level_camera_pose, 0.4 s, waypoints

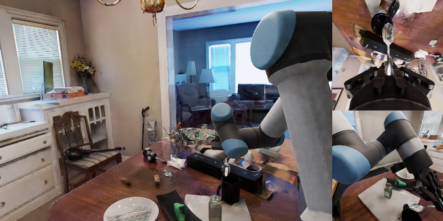R 266 367 969, 24 72 65, -95 3 32, 13. Camera 595, -1 18 98, 100 3 0
R566592492524572565405503532013

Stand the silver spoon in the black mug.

R573591489531559574408500539000
